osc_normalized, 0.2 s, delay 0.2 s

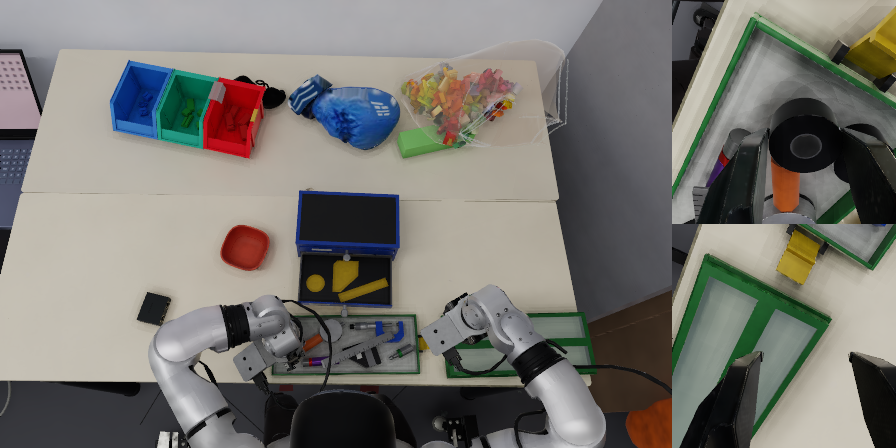R 240 -206 109, 1 6 -100, 85 53 4, 44. L 199 97 33, 2 -1 -100, 84 54 1, 34. Camera 63 20 1018, 37 0 -93, 3 -100 2

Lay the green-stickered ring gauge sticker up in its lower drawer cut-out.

[0.008, 0.111, 0.029, 0.209, -0.006, 0.031, -0.10, 0.025, -0.037, 0.046, -0.210, -0.026, 0.066, 1.00]
